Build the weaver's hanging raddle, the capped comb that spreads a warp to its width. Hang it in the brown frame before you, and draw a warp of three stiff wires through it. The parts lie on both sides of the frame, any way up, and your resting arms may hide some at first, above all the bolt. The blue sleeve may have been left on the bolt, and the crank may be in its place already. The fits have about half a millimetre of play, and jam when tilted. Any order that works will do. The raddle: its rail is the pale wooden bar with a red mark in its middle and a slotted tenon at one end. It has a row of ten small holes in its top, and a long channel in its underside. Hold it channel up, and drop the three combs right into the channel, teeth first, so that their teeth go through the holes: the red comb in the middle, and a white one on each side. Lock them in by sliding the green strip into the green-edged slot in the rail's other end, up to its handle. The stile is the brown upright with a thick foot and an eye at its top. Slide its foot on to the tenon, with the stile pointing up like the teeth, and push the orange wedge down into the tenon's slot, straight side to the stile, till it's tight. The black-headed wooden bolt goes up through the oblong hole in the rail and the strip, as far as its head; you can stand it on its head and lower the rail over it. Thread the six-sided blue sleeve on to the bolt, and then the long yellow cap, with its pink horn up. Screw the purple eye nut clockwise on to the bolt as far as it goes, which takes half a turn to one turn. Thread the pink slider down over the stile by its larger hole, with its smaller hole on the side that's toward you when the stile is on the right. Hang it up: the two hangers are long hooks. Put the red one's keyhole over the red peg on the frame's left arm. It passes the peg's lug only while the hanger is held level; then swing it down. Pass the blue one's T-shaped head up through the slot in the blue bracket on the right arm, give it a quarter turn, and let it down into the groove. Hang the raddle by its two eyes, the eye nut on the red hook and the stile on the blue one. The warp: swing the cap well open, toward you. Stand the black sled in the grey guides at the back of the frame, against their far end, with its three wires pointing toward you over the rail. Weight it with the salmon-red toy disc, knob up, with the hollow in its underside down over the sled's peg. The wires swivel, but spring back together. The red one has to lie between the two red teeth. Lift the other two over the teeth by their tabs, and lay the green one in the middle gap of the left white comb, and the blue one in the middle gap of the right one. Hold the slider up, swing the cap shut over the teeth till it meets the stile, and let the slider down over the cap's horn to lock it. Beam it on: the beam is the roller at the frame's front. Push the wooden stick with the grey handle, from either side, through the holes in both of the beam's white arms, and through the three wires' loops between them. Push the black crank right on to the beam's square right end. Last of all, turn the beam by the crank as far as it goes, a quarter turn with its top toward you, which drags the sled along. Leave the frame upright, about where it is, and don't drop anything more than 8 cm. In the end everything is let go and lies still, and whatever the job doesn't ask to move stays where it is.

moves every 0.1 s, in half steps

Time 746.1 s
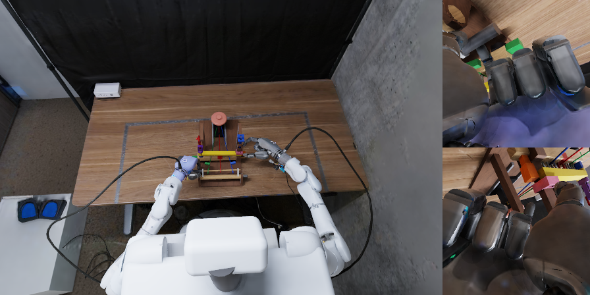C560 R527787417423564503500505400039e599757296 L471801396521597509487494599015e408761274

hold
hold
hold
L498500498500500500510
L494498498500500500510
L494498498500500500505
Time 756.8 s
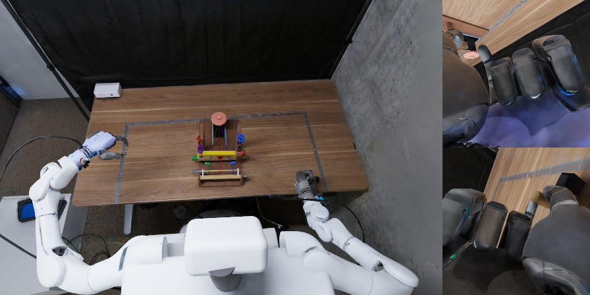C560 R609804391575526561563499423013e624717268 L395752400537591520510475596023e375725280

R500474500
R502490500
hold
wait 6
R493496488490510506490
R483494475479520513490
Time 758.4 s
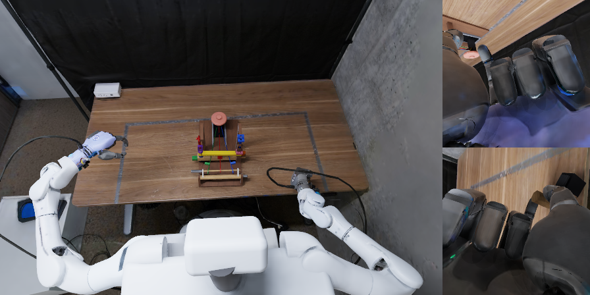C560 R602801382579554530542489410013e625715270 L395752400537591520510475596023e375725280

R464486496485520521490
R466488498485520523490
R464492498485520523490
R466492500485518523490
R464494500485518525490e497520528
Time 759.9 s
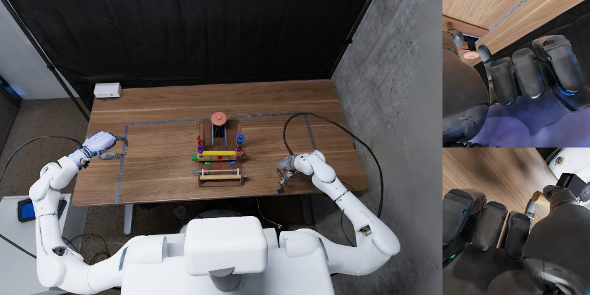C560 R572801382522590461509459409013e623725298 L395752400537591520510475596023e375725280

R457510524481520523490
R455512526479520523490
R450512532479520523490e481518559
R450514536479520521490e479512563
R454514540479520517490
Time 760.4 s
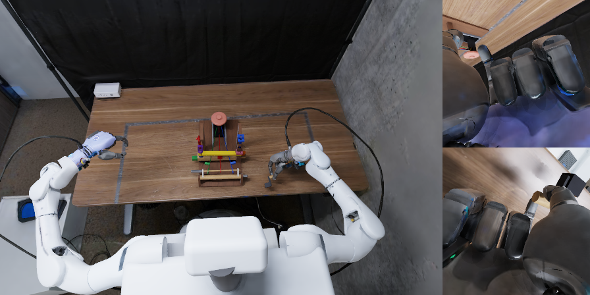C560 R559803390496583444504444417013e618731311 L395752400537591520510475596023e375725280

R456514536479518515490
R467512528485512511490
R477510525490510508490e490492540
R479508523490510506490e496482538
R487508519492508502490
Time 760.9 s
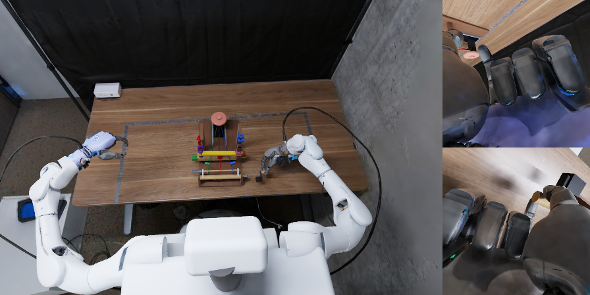C560 R551805397482575436501435424013e613734321 L395752400537591520510475596023e375725280

R487508515494506502490
R487506511494504504490
R492504510496504502490e499486520
R494504510496504502490e503480518
R496506510496504500490
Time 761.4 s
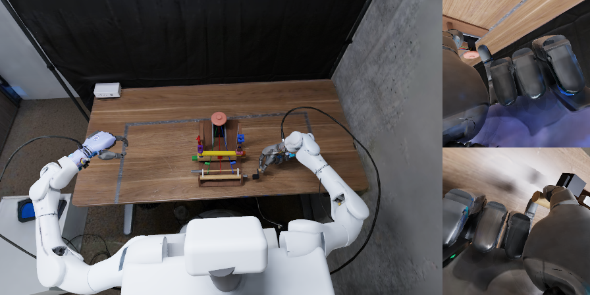C560 R548806399477571434500432427013e611733326 L395752400537591520510475596023e375725280

R494506510496504502490
R494504506
hold
Re504490504
Re504490504
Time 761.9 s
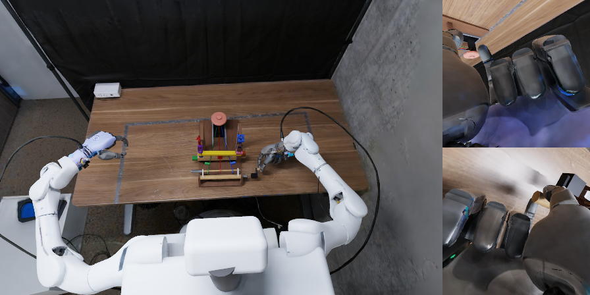C560 R547807401476570433499431428013e610733327 L395752400537591520510475596023e375725280

R506502498
R502500498
hold
hold
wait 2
R496502500
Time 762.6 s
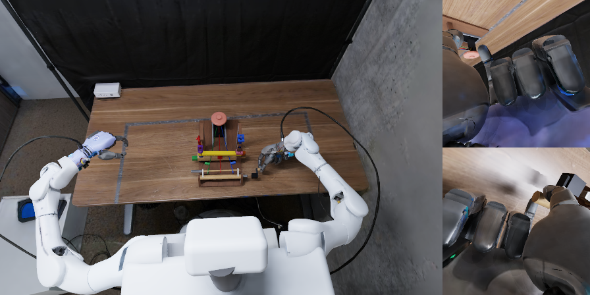C560 R547807400476570433499431428013e611733327 L395752400537591520510475596023e375725280

R490502500
R488500499
R486500499500500498490
R486500501e501486512
R486498499e503484512
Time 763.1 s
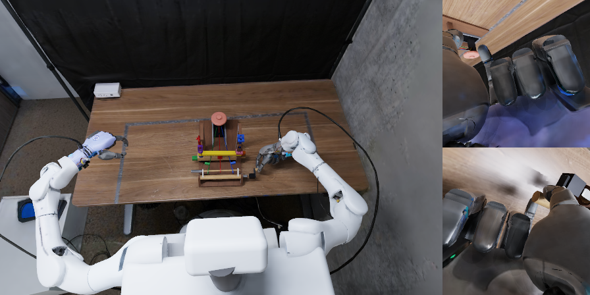C560 R544807400476570433498431428013e610732328 L395752400537591520510475596023e375725280

hold
hold
hold
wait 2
R496500500
R492500500498498500490
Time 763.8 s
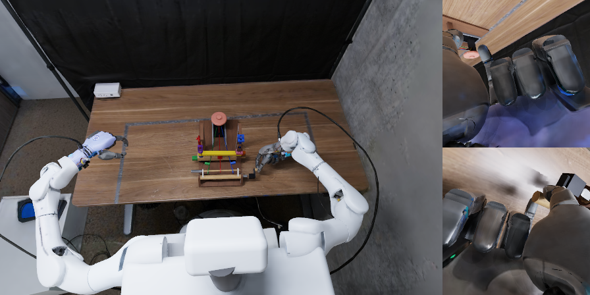C560 R544807400476570433498431428013e611731329 L395752400537591520510475596023e375725280

R488500499
R486502501
R488502499
R488500499e504488506
R488500499e504486506
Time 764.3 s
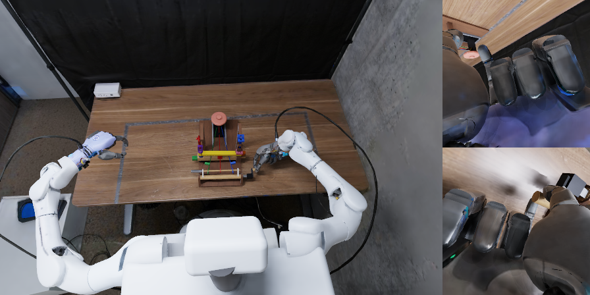C560 R541807400477570432499430429013e610731331 L395752400537591520510475596023e375725280

R490500500
R494502500
R496502500
hold
hold
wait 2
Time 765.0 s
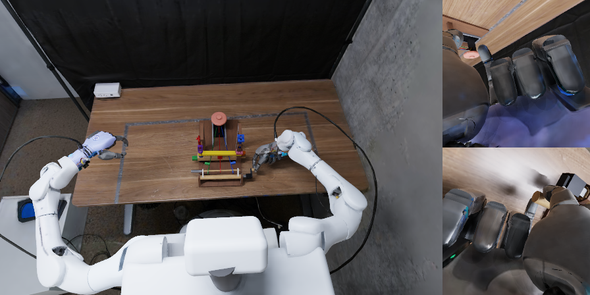C560 R540807400477570432499430429013e610730331 L395752400537591520510475596024e375725280

hold
hold
hold
R494500500
R488498499
R486498499
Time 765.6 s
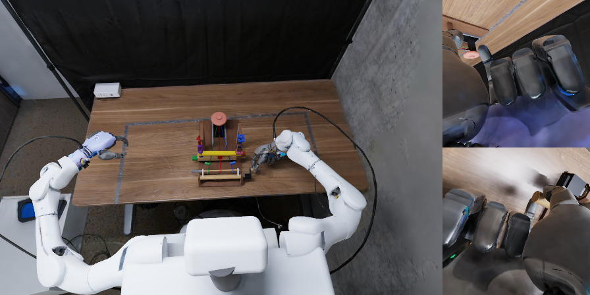C560 R539807400477570432499430429013e609730332 L395752400537591520510475596024e375725280

R488498499
R490498500
R492498500
R494498500e506490502
Re506490502
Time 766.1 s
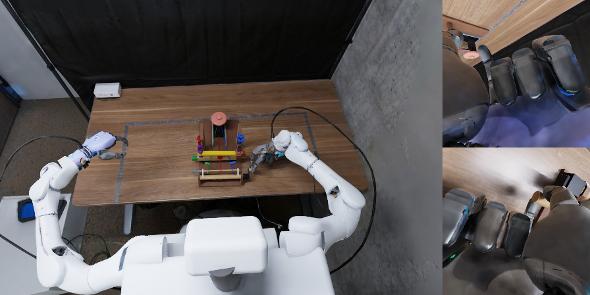C560 R537807400477570432499430429013e609730332 L395752400537591520510475596024e375725280

hold
hold
hold
R500496500514500501490
R502494500524500501490
R502492498528500499490
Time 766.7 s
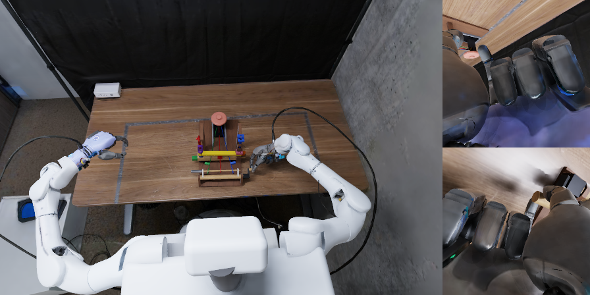C560 R537807400477575438499436423013e612729329 L395752400537591520510475596024e375725280

R502492498528500499490
R500492498528500499490
R502492498528500501490
R502494496528500501490
R502494496528500499490
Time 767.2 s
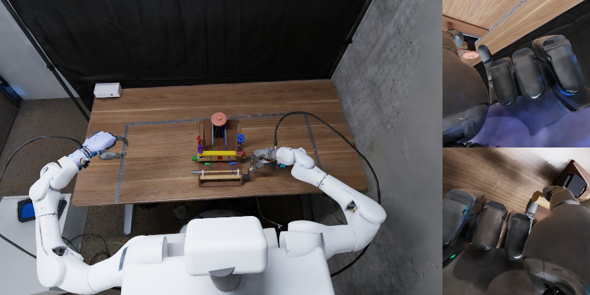C560 R537804400476588459499458409013e619724318 L395752400537591520510475596024e375725280

R502494496526500499490
R502494496526500499490
R502494496524500501490
R502496496520500501490e508496468
R502496496514500499490e503506472
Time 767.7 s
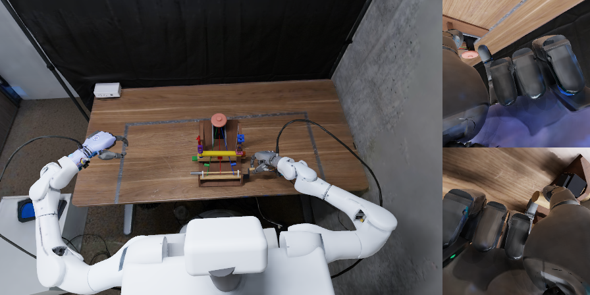C560 R537803399476595479499478402013e624719310 L395752400537591520510475596024e375725280

R502498498512500499490
R502498498510500500490
R502498498510500500490
R502498498510500500490e501508478
R502498498510500498490e499514474
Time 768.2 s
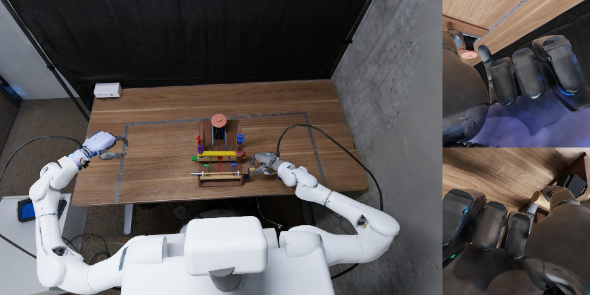C560 R537802399476596489500488401013e624719306 L395752400537591520510475596024e375725280

hold
hold
hold
hold
R502498498512500501490
R502494494524500501490
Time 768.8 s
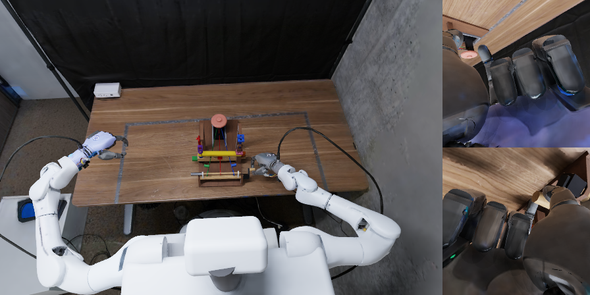C560 R537802398475597497499496400013e625719302 L395752400537591520510475596024e375725280

R502494492530500499490
R502494492530500499490e502510458
R502494492530500499490e498526450
R502496492530500501490
R502496492530500501490
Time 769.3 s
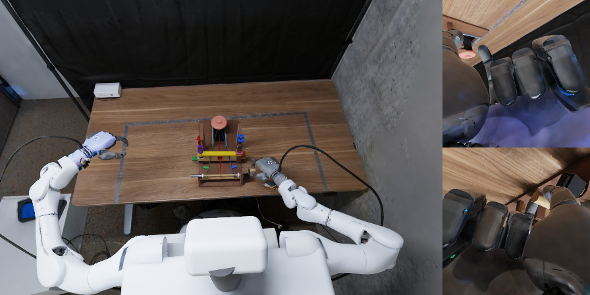C560 R537800396475594523500524403013e625721293 L395752400537591520510475596024e375725280

R500498490528500501490
R500498490528500501490e486542449
R500498490530500501490e483548445
R502500490530502501490
R500500490528500501490
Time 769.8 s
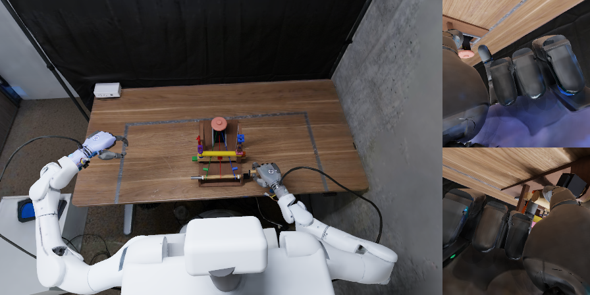C560 R537799394475584548499549413013e622729283 L395752400537591520510475596024e375725280

R500500490528500501490
R500502490530500501490
R498502492526500501490
R498502492522500501490
R498502494518498501490
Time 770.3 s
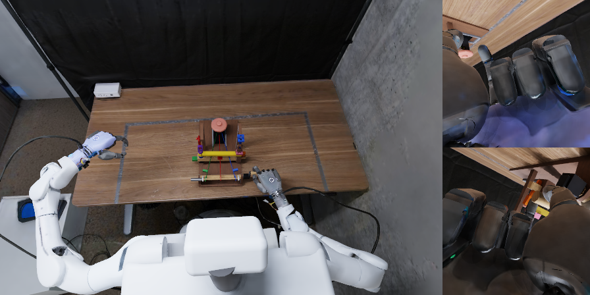C560 R538799392475571566499568427013e617737278 L395752400537591520510475596024e375725280

R498502496516498501490
R498502496512500501490
R498502496510500500490
R498502496510500500490
R498502496512500501490e481522485
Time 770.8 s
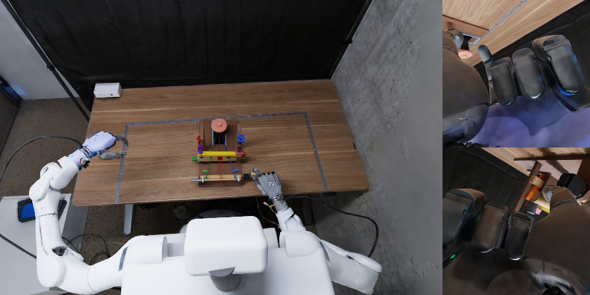C560 R538799391474564573499575434013e614741277 L395752400537591520510475596024e375725280

R498502498506500500490e485516487
hold
hold
hold
hold
R498502498502498502490
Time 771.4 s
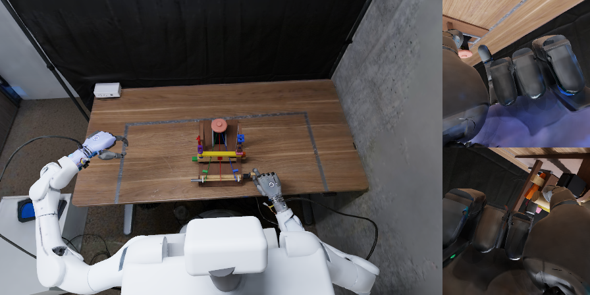C560 R537799391474561575499577436013e612743276 L395752400537591520510475596024e375725280

R496502498506500500490
R496502498506500500490
R494502498506500500490
R494500498e488510489
R494502498e492506490
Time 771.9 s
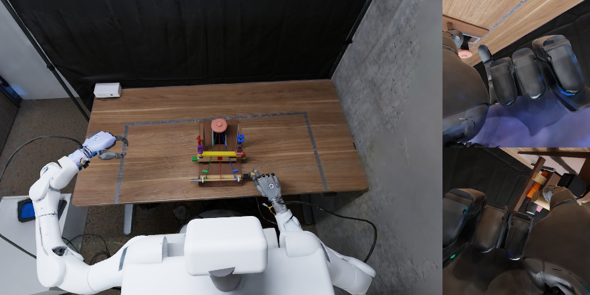C560 R537799391475558578498580440013e610745275 L395752400537591520510475596024e375725280

R496502498
R496500498
R496500498
R496500498
R496500498
R496500498
R496500498
R496500498
R496500498
R496500498
R496500498
hold
hold
R500500498
R502500500
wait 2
R502500500500502500514
R502500500500502500508
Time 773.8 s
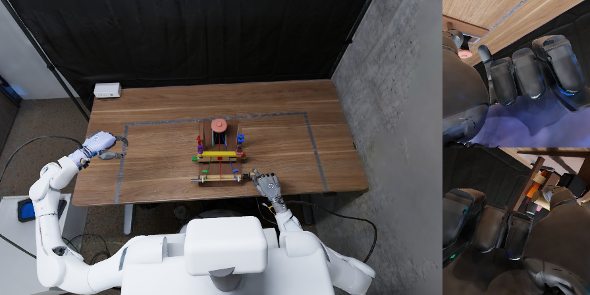C560 R537799391474558577498580440015e610745274 L395752400537591520510475596024e375725280

hold
R506502502
R508502502
R506502502
R510502502500500500510
R512502501500500500510
R512502503500502498506e495502488
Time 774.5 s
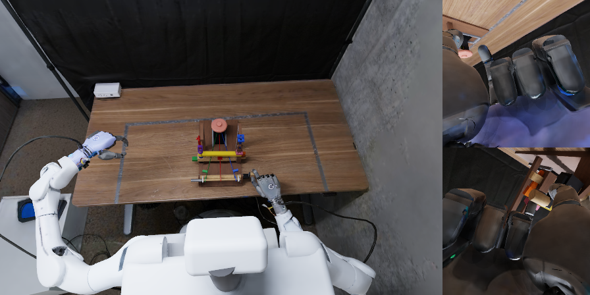C560 R537799390473558577498580439025e610745274 L395752400537591520510475596024e375725280

R510500506e493504488
R510498506
R510498506
R508498506
R508498506
R508498506
R508498506
R508498506
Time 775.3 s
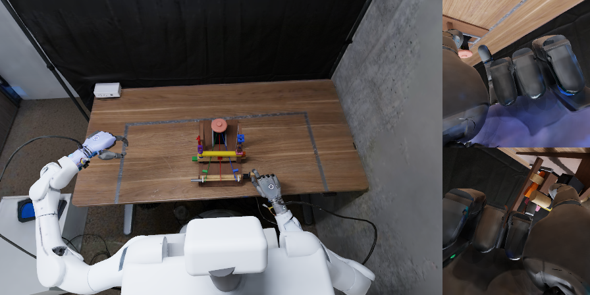C560 R537799390474558577498580439026e609746272 L395752400537591520510475596024e375725280

R506498504
R504498502
hold
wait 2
R507488484
R512476467
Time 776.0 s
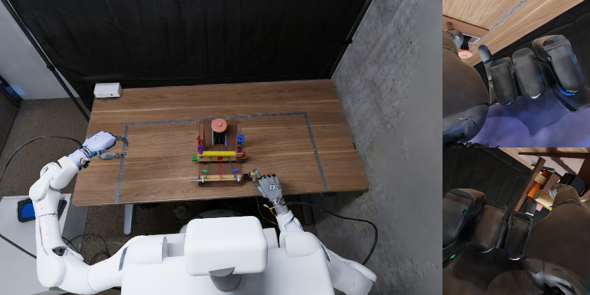C560 R538798390475558577498580440026e610745272 L395752400537591520510475596024e375725280

R533476482492504500500
R554484505484508499500
R563490531482508497500
R556498541482508497500e520474507
R554500547484508499500e515480511
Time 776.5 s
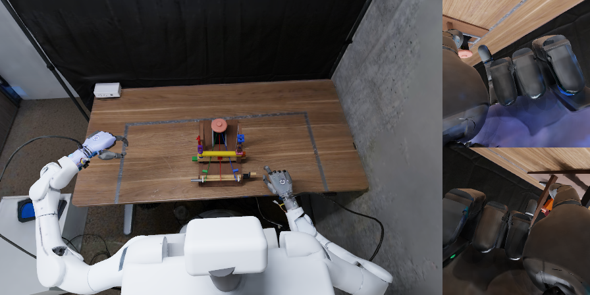C560 R552797393481570569494570428026e617734271 L395752400537591520510475596024e375725280

R535498530490504500500
R532496534488504499500
R542500542482506503500
R552492553480506501500
R534490536488504499500
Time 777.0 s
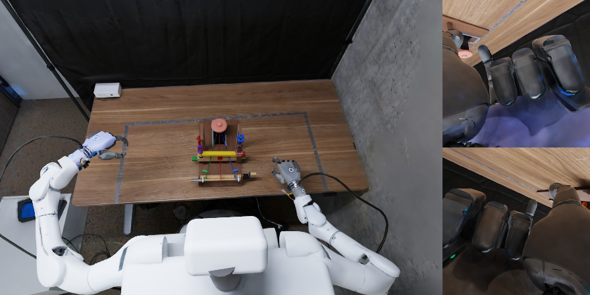C560 R563797403484579559490558420026e621729276 L395752400537591520510475596024e375725280

R530486536488502503500
R536490544480502507500
R549478558478504505500
R543466560478504507500
R537460562478502509500
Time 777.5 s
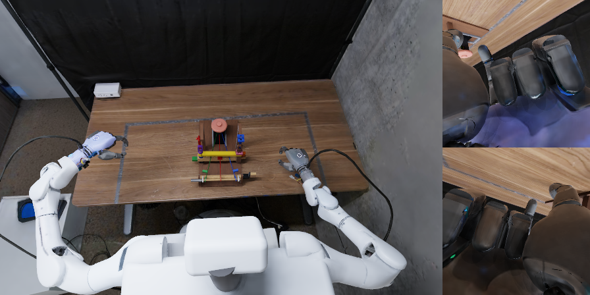C560 R572794414479588542484539410026e624723283 L395752400537591520510475596024e375725280

R533460556482500509500e503498526
R527442555479496513500e501500530
R523426559475494521500
R515394557481486521500
R508386544485480521500
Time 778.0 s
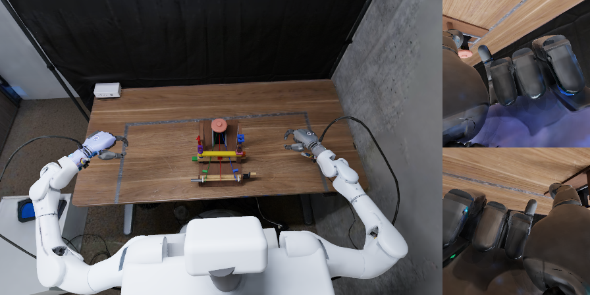C560 R576777426462590520488516402026e625719294 L395752400537591520510475596024e375725280

R507386516493474518500e496508542
R510390496499468512500e490522534
R523410475508468502500
R540420464516470493500
R542460464512480491500e498510502
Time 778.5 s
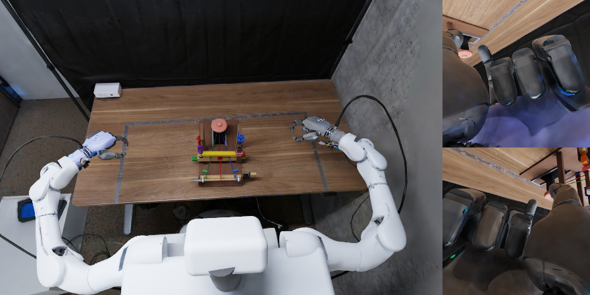C560 R580755420455589511514519403026e625719300 L395752400537591520510475596024e375725280

R533482478510490492500e494524500
R523492485508494494500
R519488489506494494500
R514494491504496494500
R512496491504496494500e496514502
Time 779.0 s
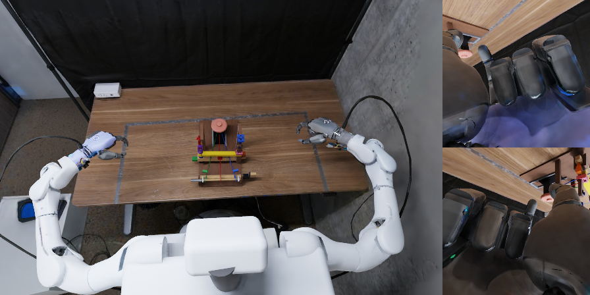C560 R585753416459590513521523405026e625721300 L395752400537591520510475596024e375725280

R512494491504496496500e494516502
R512494493504496498500
R512492493504496496500
R508496496
R504496500
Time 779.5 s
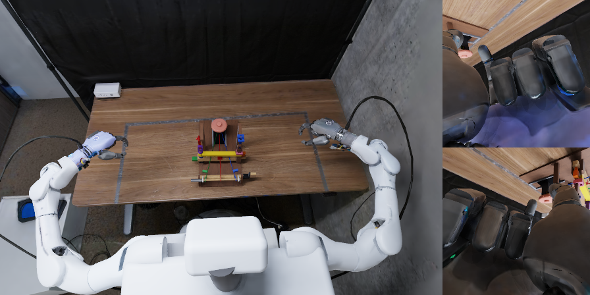C560 R587752414461591514524525406026e624723300 L395752400537591520510475596024e375725280

hold
hold
hold
hold
hold
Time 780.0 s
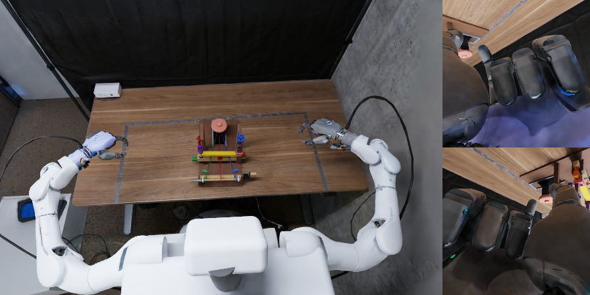C560 R587752414461591514525525406026e624722300 L395752400537591520510475596024e375725280

hold
hold
hold
hold
hold
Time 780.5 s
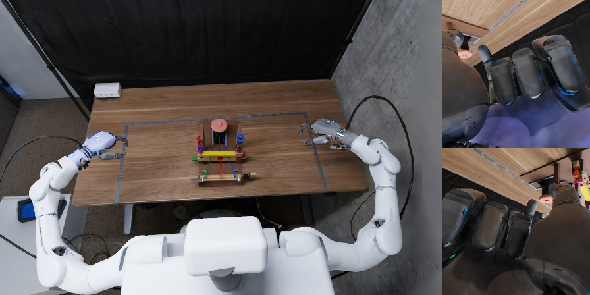C560 R587752414461591514525525406026e624722300 L395752400537591520510475596024e375725280

hold
hold
hold
hold
hold
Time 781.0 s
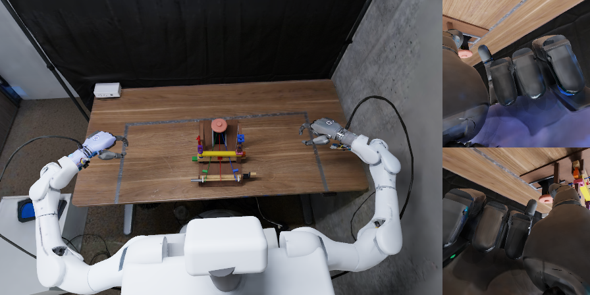C560 R587752414461591514525525406026e624722300 L395752400537591520510475596024e375725280

done
